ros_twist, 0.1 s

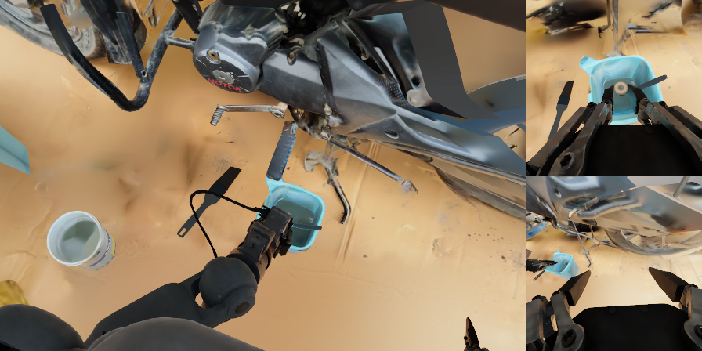R 290 -335 375, 77 20 -61, 24 -97 -1, 101. L 381 63 159, 69 -12 -72, -17 -99 1, 24. Camera 113 10 1214, 31 12 -94, 37 -93 0

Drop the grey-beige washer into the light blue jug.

right_twist: {linear: {x: 0.000, y: 0.000, z: 0.000}, angular: {x: 0.00, y: 0.00, z: 0.00}}
right_gripper: {position: 0.101}
left_twist: {linear: {x: 0.004, y: 0.009, z: -0.079}, angular: {x: 0.03, y: 0.01, z: -0.01}}
left_gripper: {position: 0.018}
